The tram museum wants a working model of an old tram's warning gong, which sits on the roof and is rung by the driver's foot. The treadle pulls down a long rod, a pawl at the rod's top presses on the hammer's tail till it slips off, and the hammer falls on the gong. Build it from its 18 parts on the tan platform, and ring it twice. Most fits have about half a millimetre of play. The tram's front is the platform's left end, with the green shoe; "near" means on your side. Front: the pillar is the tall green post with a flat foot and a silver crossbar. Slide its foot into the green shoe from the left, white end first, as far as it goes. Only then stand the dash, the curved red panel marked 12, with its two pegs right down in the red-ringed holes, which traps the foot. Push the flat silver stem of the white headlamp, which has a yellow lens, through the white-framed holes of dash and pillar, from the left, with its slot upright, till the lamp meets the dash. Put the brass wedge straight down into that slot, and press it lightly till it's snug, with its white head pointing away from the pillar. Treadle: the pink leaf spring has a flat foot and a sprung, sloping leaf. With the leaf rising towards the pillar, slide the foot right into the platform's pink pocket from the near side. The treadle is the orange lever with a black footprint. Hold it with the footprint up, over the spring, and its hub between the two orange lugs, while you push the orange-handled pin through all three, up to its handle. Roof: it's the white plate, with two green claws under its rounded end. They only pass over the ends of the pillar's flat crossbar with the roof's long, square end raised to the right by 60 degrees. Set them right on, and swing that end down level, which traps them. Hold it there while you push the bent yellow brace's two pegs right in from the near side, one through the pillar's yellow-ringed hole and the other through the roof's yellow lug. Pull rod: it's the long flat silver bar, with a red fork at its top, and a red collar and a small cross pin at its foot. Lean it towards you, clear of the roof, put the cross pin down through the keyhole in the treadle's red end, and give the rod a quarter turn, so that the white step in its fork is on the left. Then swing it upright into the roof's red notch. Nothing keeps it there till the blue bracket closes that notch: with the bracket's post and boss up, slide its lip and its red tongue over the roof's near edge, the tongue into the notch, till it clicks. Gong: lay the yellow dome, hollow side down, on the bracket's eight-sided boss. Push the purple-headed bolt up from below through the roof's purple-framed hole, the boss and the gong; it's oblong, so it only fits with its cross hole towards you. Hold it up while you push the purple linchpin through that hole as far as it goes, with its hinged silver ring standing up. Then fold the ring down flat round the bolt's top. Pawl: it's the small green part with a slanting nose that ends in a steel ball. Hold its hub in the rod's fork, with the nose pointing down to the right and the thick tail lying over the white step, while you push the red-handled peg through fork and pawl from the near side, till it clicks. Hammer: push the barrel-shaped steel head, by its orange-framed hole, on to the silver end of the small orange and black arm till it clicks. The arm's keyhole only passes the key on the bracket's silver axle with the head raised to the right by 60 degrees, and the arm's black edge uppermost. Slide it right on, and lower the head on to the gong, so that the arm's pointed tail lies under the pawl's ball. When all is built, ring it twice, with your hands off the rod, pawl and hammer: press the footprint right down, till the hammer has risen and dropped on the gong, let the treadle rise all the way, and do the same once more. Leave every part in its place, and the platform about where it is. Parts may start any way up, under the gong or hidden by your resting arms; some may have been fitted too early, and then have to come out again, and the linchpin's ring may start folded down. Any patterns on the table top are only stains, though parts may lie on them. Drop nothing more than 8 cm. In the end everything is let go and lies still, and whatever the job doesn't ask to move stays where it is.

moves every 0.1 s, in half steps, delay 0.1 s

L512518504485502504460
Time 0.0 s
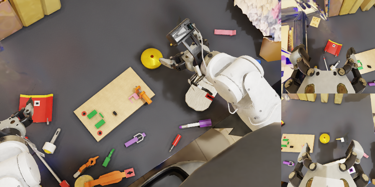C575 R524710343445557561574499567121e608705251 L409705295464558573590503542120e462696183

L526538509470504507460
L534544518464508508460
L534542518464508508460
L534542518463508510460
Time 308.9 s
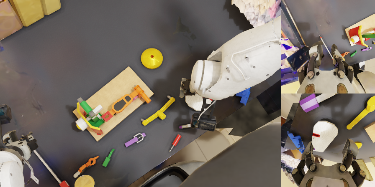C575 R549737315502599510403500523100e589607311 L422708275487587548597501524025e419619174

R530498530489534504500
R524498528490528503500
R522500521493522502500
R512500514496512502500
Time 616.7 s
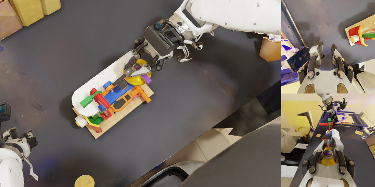C575 R492681309423520439437495578020e606636315 L422708277487587548597500524022e418624173

hold
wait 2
R500500500500500500514
R500500500500500500509
R500500500500500500507
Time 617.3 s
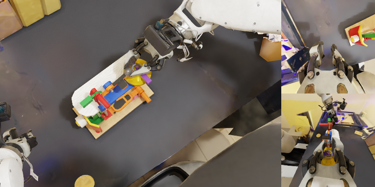C575 R492680309423520439437495578029e606635315 L422708277487587548597500524022e418624173

hold
hold
hold
R511498508
R519496514
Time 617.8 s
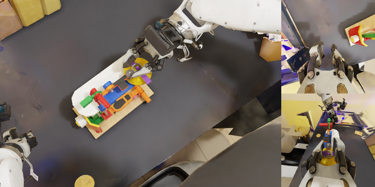C575 R493680309423520439437495577029e606635315 L422708277487587548597500524022e418624173

R521494518
R512496511
R510496510e497478500
R511496508e494472501
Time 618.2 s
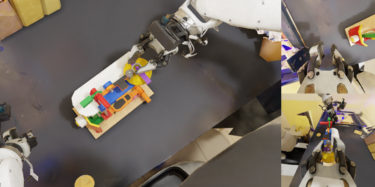C575 R496679312423519439437495578029e607634315 L422708277487587548597500524022e418624173

R512498511
R510498510
R511498508
R513498510
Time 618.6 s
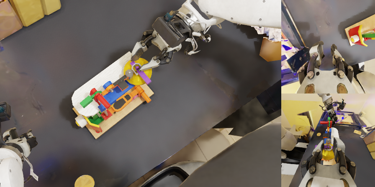C575 R498679314423520439437495577029e607631315 L422708277487587548597500524022e418624173

R508498506e497482500
R503498502e494482501
hold
hold
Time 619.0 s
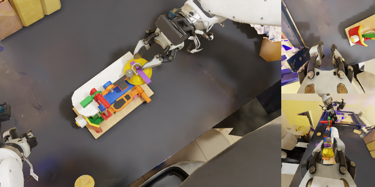C575 R499679314423520439437495578029e607630315 L422708277487587548597500524022e418624173

hold
hold
L510472483499504502477
L521444466498506506477
L536450469498514513488
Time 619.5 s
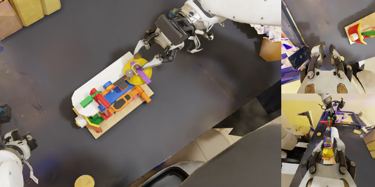C575 R499679314423520439437495578029e607630315 L424703273487587547597502523000e418622171

L548474479497522518500
L559498484494526521500
L561508488493528522500
L567514490493532522500
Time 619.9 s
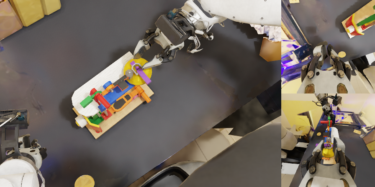C575 R499679314423520439437495578029e607630315 L434701270482586547598518505000e419620170

L564516491493532522500
L566516489492530524500
L566516489492530524500
L567516490492530524500
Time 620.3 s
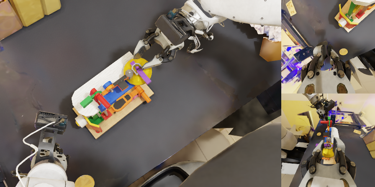C575 R499679314423520439437495578029e607630315 L446704268477585548593534484000e419617180

L564516488492530524500
L563516492492532524500
L561518495492532524500
L556520502492530524500
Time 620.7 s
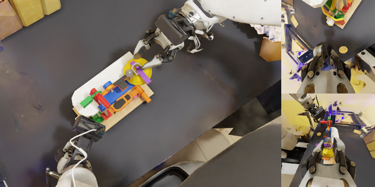C575 R499679314423520439437495578029e607630315 L459707267473583549580548463000e423613195

L552520507494530525500e533500590
L549522514494530525500e539506589
L548526519492530524500
L543528530494530525500
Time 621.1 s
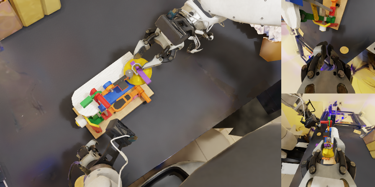C575 R499679314423520439437495578029e607630315 L469711269469580552560558446000e430613213

L539530532494530525500
L538530533492530524500
L536530535494530525500
L534528538494528525500
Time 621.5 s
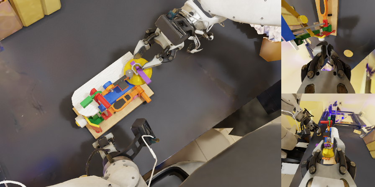C575 R499679314423520439437495578029e607630315 L477717276467577555536564432000e443613228

L535530536492528527500
L536528539494530525500
L537530538494530525500
L531528538495528524500
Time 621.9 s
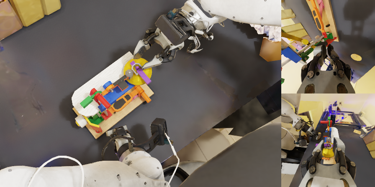C575 R499679314423520439437495578029e607630315 L484723283465573558509564424000e455616238

L530528540495528524500
L512524554496522519500
L500520560498514513500
L489510544501506508500
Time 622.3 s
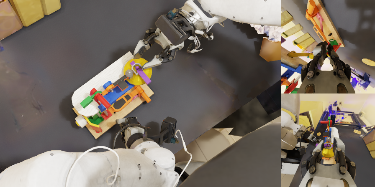C575 R499679314423520439437495578029e607630315 L487728293465571561489561422000e464619243

L489506534
L486506532e481516496
L484504531e478518493
L486504522
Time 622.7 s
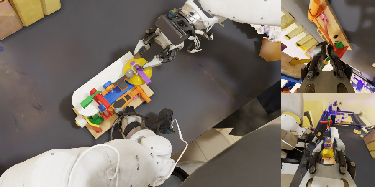C575 R499679314423520439437495578029e607630315 L484730299464570562486561422000e463621243

L492502521
L493500520500502500500
L492500517
L491500516
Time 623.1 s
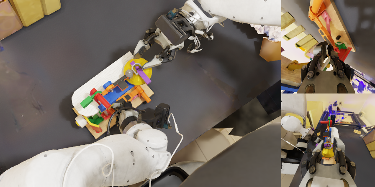C575 R499679314423520439437495578029e607630315 L483730302465571562486561422000e462622243

L491500516e488512496
L492502514e486514495
L497502508
hold
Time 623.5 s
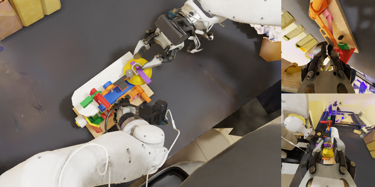C575 R499679314423520439437495578029e607630315 L482730304465570562486561422000e460624242

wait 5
L500504500
L500510500
L500514497
L498512499
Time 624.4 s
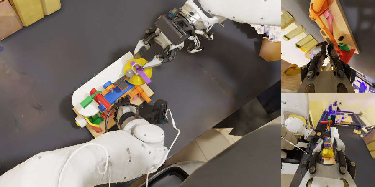C575 R499679314423520439437495578029e607630315 L482732305465570562486562422000e460625242

L499510502
L498506503
L496504502e491512496
L496502502e491510496
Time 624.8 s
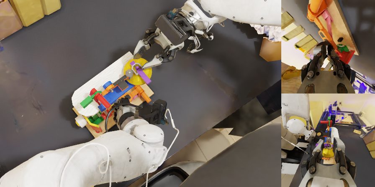C575 R499679314423520439437495578029e607630315 L481733305465570562485561422000e460626243

hold
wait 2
L500504500
L500508500
L500508500
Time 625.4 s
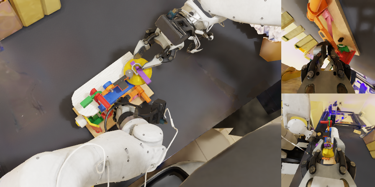C575 R499679314423520439437495578029e607630315 L481733306465570562486562423000e459627242

L500506500
L498506499
L498506499
L498506499
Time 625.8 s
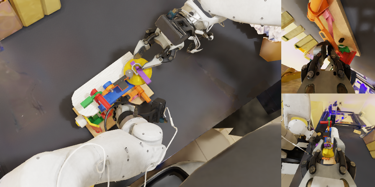C575 R499679314423520439437495578029e607630315 L481733306465570562486562423000e459628242

L498506496
L499506494
L499506494
L499504494
L501504496
L501504496
L501504496
L501510496
L500516497
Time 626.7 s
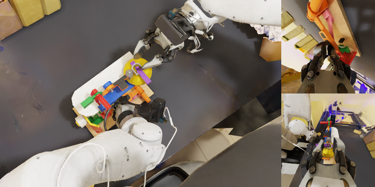C575 R499679314423520439437495578029e607630315 L481734307465570562486562423000e460628242

L501520496
L502522494
L502518494
L505512494
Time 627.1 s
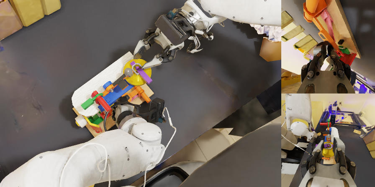C575 R499679314423520439437495578029e607630315 L480736307464569563486562423000e460630242

L505508494
L505508494
L505508494
L505508494
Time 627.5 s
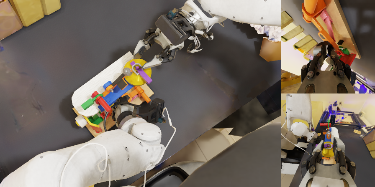C575 R499679314423520439437495578029e607630315 L480736307464569562486562423000e460630243

L505508494
L505508494
L505508494
L505514494
L505520494
L505522494
L506524492
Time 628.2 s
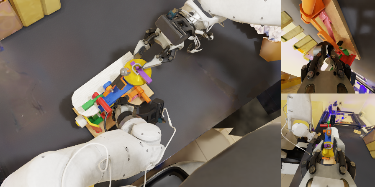C575 R499679314423520439437495578029e607630315 L480738307464569562486562423000e460631243

L506524492
L506526492
L500500500500500500500
L500500500
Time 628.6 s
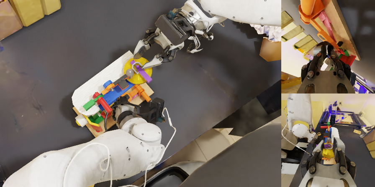C575 R499679314423520439437495578029e607630315 L480737308464568563486563424000e461632243

L500498500
hold
hold
hold
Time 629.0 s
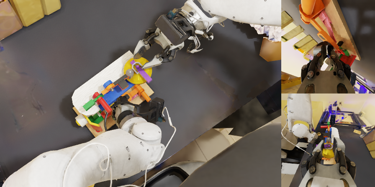C575 R499679314423520439437495578029e607630315 L480737308464569563486563424000e460631243

hold
L504486495
L504472491498502499500
L506468489
L506472489497500498500
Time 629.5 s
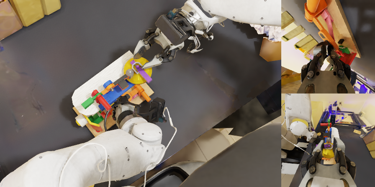C575 R499679314423520439437495578029e607630315 L481733307465569563486563423000e460628242

L504482495
L502490501
L502496501
hold
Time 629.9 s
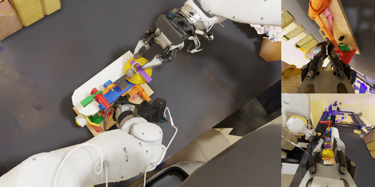C575 R499679314423520439437495578029e607630315 L481731306465570562486562422000e459626242

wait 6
L500508500
L500516500
L500520500
L500514500
L500512500
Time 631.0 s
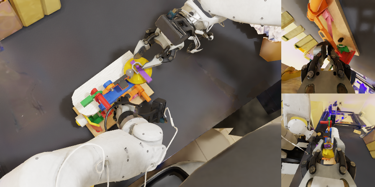C575 R499679314423520439437495578029e607630315 L481733307465570562487562423000e459628242

L500518497499502502500
L500522497
L501522496
L502516494e494516498
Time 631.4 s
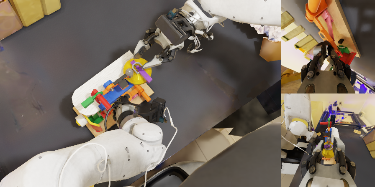C575 R499679314423520439437495578029e607630315 L481735307464569563486563423000e460629242

L503512492e492514497
L503512492
L503510492
L503510492
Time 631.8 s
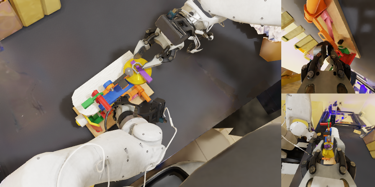C575 R499679314423520439437495578029e607630315 L481735307465569563486563423000e459631242

L503510492
L503510492
L503510492
L503510492
L503510492
L503510492
L503510492
L503510492
L503510492
L503514492
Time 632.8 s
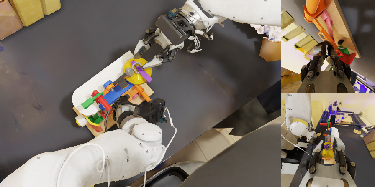C575 R499679314423520439437495578029e607630315 L481735307465569563486563423000e459631242

L503520492
L503524492
L504526491
L506520492
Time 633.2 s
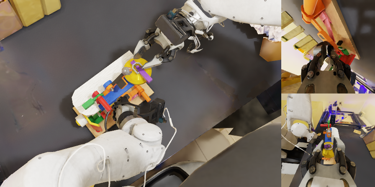C575 R499679314423520439437495578029e607630315 L480737307464569563486563423000e459632242

L506514492
L506512492
L506510492
L506510492
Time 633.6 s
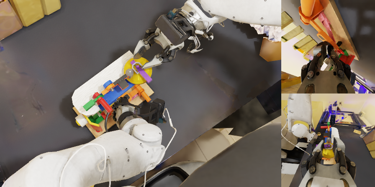C575 R499679314423520439437495578029e607630315 L480738307464569563486563423000e460633242

L506510492
L506510492
L506510492
L506514492
L506516492
L506514492
L506512492
L506512492
L506512492
L506512492
L506512492
L506512492
L506512492
L506494492
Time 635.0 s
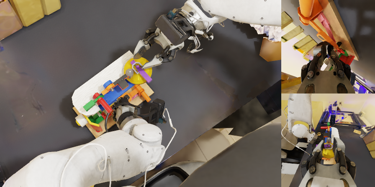C575 R499679314423520439437495578029e607630315 L480738307464569563486563423000e459632242

L506476492
L506464492
L503460492
L514452475
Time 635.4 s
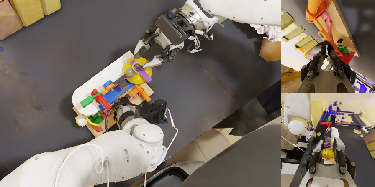C575 R499679314423520439437495578029e607630315 L482733306465570562486562423000e458628242

L523442460
L534436448
L533432442
L521458466
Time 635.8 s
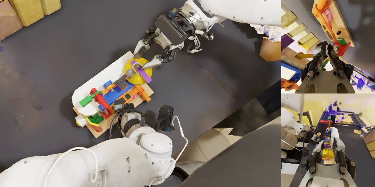C575 R499679314423520439437495578029e607630315 L487720295464570562486562422000e457620240

L509486492e506482499
Le506492502
hold
hold
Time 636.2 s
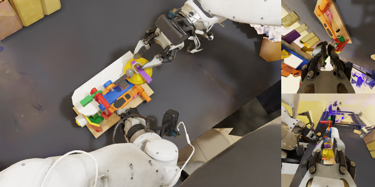C575 R499679314423520439437495578029e607630315 L488718294465570562486562423000e457616240

hold
R510502507499512492540 L506480479501498498540
R521504516496524485540 L513458460501496496540
R522500514498520489540 L515460464501496496540
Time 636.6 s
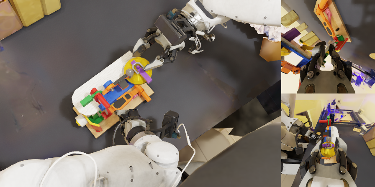C575 R500680316419524446444500583061e610627314 L489714290465570562488562422028e457614239

R523500512500520487530 L500470470503490490540e503460490
R527504518499528482518e542460477 L486476465504482485540e495458484
R533504520497532480507e549460472 L471478468506478482535
R533504520498530479500 L466486469507474478519
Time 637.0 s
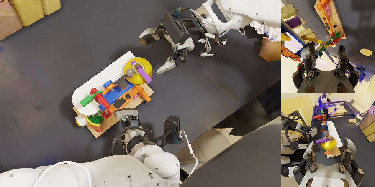C575 R505681320414533461461507592090e620622309 L487709284465572560503565424082e454608235

R531504518497530480500 L463490470505472476508e458484466
R531504518497532480500 L464492468505472476500e462484464
R531508518497532480500 L460490473507472478500
R530508517499530482500 L460492470505472476500
